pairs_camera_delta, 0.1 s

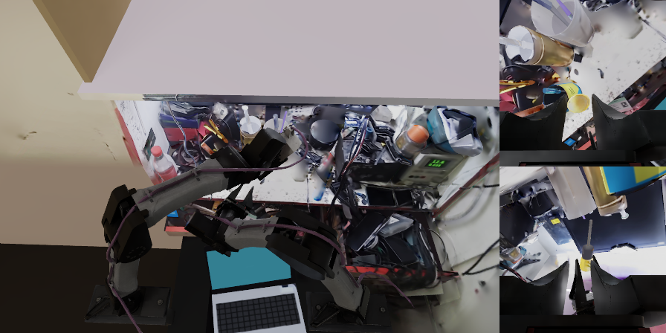R -11 67 874, 33 -67 66, -83 -54 -14, 29. L 36 -18 852, 32 -23 92, 62 79 -2, 33. Camera 1051, -1 -54 -84

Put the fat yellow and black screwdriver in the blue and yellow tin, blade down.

R: position x=+32 y=+16 z=-21 rotation rx=+3.2 ry=-2.0 rz=+2.6 grip=-1 | L: position x=-28 y=-17 z=-7 rotation rx=+2.4 ry=+1.6 rz=-7.8 grip=-33
